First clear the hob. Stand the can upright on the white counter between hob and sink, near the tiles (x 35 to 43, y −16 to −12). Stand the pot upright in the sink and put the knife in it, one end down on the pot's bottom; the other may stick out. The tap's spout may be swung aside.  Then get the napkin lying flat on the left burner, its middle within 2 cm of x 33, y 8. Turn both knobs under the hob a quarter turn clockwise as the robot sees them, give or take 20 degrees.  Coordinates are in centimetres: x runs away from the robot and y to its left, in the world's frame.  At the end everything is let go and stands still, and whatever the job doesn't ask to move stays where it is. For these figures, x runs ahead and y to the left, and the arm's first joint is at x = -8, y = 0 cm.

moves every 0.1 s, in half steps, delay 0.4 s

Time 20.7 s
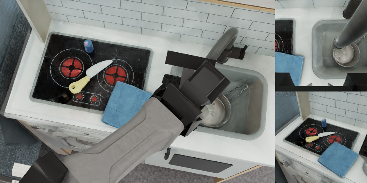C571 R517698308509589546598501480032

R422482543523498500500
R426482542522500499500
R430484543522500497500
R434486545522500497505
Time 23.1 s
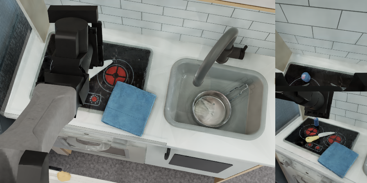C571 R469695349501559581600500500042

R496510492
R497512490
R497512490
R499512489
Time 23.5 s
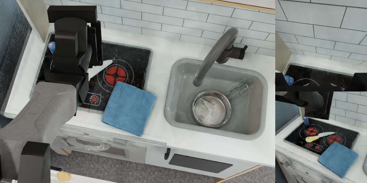C571 R469697350500559581600500500042

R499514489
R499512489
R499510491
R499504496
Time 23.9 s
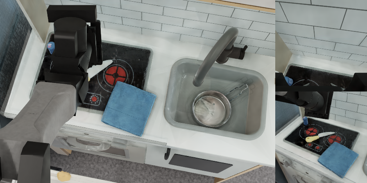C571 R469697350500558581600500500042

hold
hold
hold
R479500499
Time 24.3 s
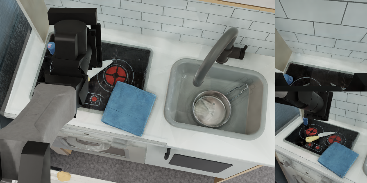C571 R469698349500560580600500500042

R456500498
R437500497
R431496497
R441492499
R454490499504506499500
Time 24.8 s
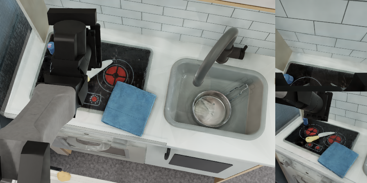C571 R466699348500560580600500500042

R466490499504508499500
R483488500504508499500
R488486504504506499500
R488486504504506499500
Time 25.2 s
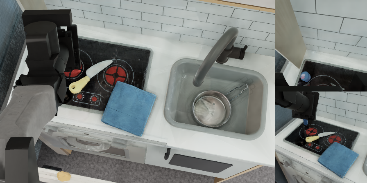C571 R454700347498561579600500503042

R483486505
R482486504
R483486505
R485486506
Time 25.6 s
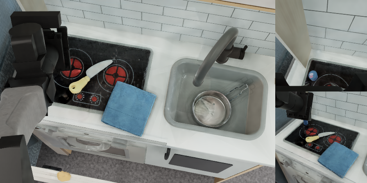C571 R450700347500561579600500500042

R485486506
R489488507
R495488507
R499486508
